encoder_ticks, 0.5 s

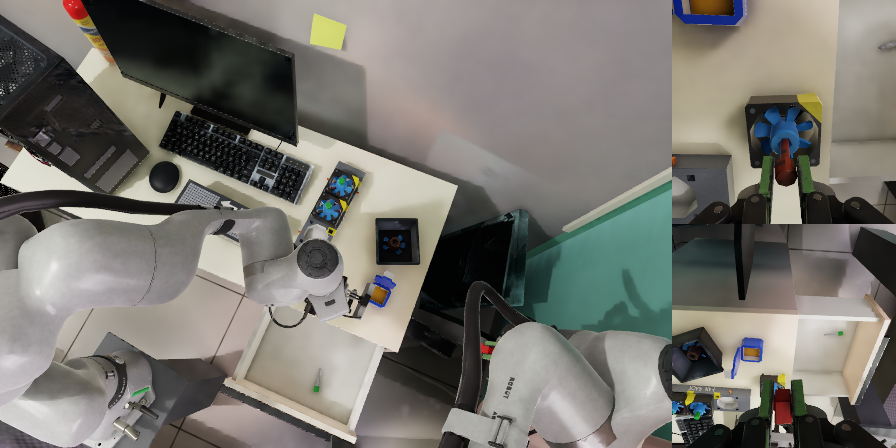R joints -13 -16 -4 -129 13 107 61, 433 -376 326, -4 25 -97, -98 -17 0, 12. L joints 5 19 -43 -130 20 143 34, 410 -29 98, -1 0 -100, -100 -9 1, 16. Camera 294 -122 1147, 26 13 -96, 47 -88 1
1902,1871,2008,576,2196,3265,2745,12,2102,2267,1563,564,2280,3673,2435,16

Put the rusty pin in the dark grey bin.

1902,1871,2007,576,2196,3265,2745,0,2134,2201,1525,564,2215,3629,2481,0
